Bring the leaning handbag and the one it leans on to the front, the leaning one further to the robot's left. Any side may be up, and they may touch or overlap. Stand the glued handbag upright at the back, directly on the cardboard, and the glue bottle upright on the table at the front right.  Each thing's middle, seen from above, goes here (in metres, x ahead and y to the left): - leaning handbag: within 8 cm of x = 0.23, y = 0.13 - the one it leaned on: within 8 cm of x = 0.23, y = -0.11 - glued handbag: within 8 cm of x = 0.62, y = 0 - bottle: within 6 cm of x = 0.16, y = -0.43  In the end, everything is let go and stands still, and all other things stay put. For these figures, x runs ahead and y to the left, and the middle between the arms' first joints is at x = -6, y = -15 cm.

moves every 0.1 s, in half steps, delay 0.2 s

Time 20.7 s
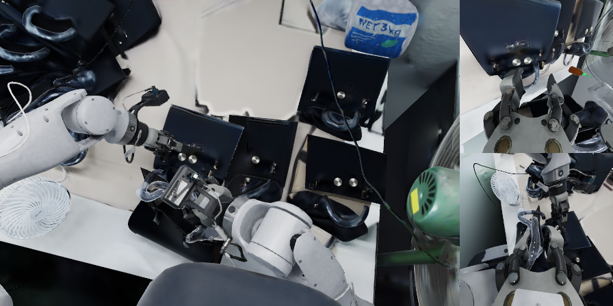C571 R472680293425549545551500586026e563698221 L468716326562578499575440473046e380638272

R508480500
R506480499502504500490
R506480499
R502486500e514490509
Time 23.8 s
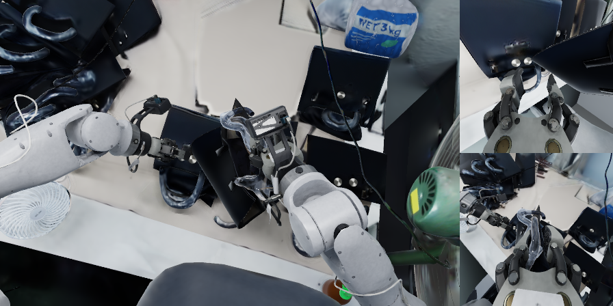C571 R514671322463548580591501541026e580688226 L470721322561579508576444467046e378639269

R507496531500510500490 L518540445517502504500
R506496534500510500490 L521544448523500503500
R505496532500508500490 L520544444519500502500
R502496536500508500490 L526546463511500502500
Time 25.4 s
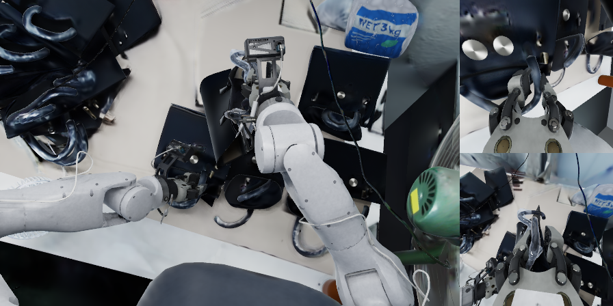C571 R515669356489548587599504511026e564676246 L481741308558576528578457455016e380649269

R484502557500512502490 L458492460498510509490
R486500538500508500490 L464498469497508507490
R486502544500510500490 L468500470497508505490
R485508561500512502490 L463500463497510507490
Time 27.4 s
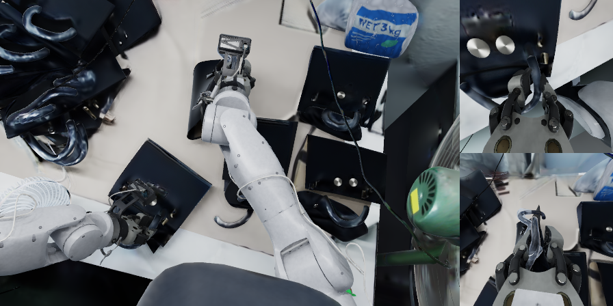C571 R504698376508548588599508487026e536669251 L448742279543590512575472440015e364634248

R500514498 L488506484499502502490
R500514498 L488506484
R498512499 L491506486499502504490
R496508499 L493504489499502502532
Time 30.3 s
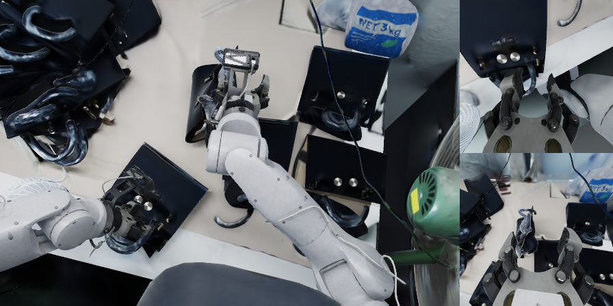C571 R508681356509546588599505488089e556676247 L448723282539592509574475438045e362630242

R549516446501498496500e537550448 L555476518503510505495
R535512463e508546455 L537484510500508502500
R530518460500498500500 L538494512503508503500
R538516452 L544500512502508508500
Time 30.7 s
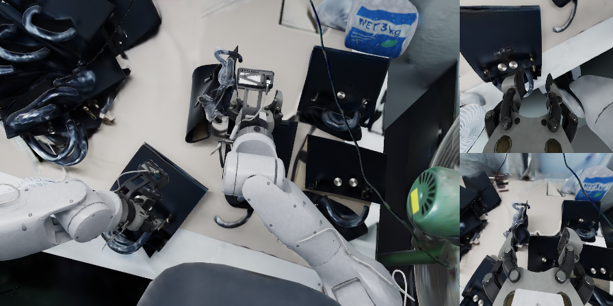C571 R515683348508545589599503489090e562684240 L455720284535593508572479434039e365633251

R549518446503500497500e525546433 L558498513502512508500
R535512463e499542445 L540498511503508503500
R530522460 L540500511503508503500e529524538
R540518452502500500500 L546502514502508508500
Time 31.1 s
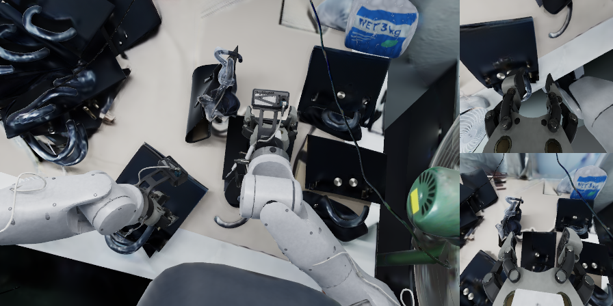C571 R523685339508543590600502490090e567691230 L463720286530595507569483430039e372636262

R548520444e519534424 L558502511501510506500
R532516462501500498500e499530441 L539502507503508503500
R532520462 L537502510503508505500
R541518454503502497500 L546504512502508508500
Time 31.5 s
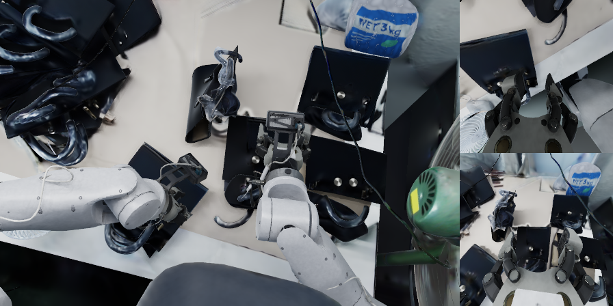C571 R530688330508542591600501491090e570697218 L472720288526596507566487426039e380640271

R549522446503504497500 L557504514504510507500
R532518462e502516440 L537504508503508505500
R532518462501502498500e495516435 L536506506503508505500
R538520452504504499500 L543508510504508507500
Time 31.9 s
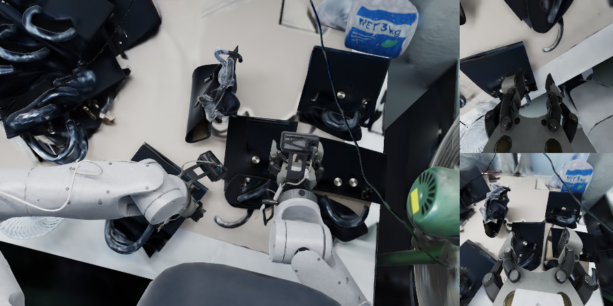C571 R537691321510540591599500489090e574700206 L480721291522597508563492422039e390642279

R547526444504506499500 L554508512504510507500
R532520462 L537504508501508504500
R532522462500504500500 L537506508501508504500e543512517
R541522454504506499500e500498422 L544510512504508507500
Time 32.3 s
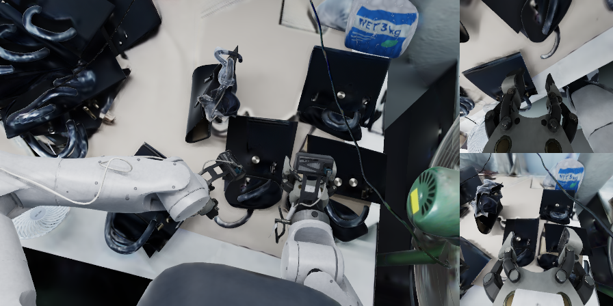C571 R544694312512537592599500487090e576701193 L488723293517598508558497419039e400644285

R547530444503508497500e499494408 L556510512506512507500
R530524460 L536506506503508503500
R530524462500504500500 L535506508503506503500
R541522454504508499500 L543512510504508507500
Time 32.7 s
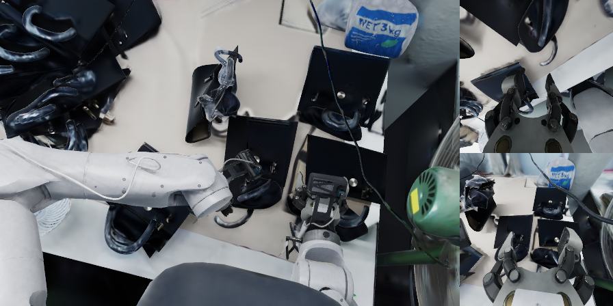C571 R551698304516535593599500483090e577700179 L496725295514599510553501415039e411645289

R545532446503508497500e495478417 L552512511504512507500
R528526461e486486438 L534508506503508505500
R525524465500506500500 L528506508503506503500
R524514470502506500500 L528508506503506503500
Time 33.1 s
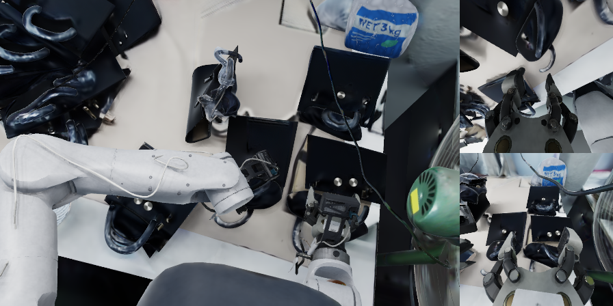C571 R559702296520531593598499479090e578696167 L504727297510599511548505412039e421646291

R522516472500504500500 L526508506503506503500e536486506
R519512477500504500500 L521506503e532482505
R514510482 L517502504502504501500
R511508485502502500500e487494478 L515502503
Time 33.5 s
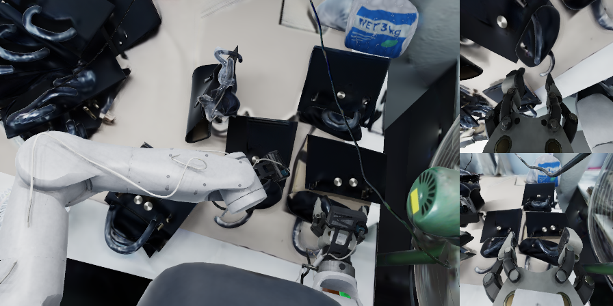C571 R563705290523531592597500476090e577693159 L508728299508599512545508411039e427645292

R511506487e485496479 L515504501500504502500
R511508487500504500500 L513504501
R512508489 L512504499
R510506489 L512502499502502501500
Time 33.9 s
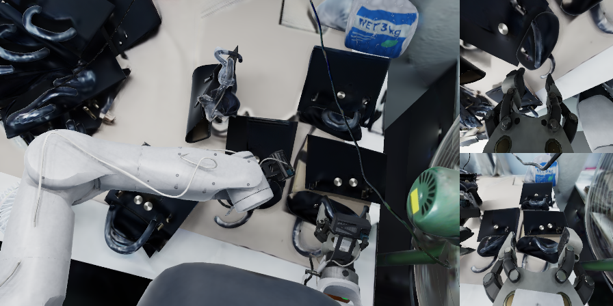C571 R565707287524530592597500475090e576692155 L511729300507599513543509410039e431643293

R506504492 L510502498e515488503
R503502495 L506502499e509488502
hold
hold
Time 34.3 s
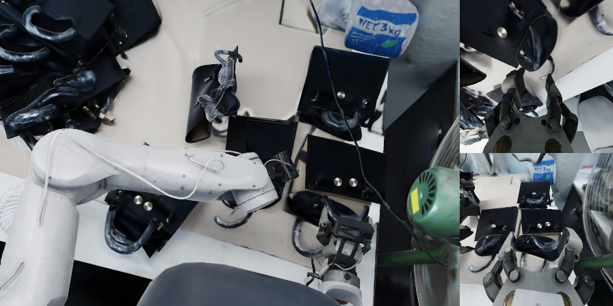C571 R567708286525530592596500474090e575691153 L512729300506599514542510410039e433643293

L503498497
L503498497
L503500497
L503500497
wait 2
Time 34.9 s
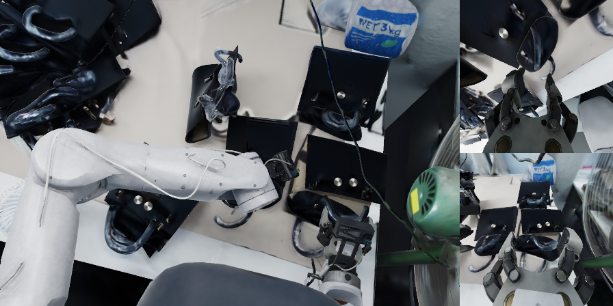C571 R567708286525530592596500474090e575691152 L513729300506599514541511410039e434642293

hold
L503530503500500502500
L506558507503500505500
L501552504503500505500
L501542504
L502542510
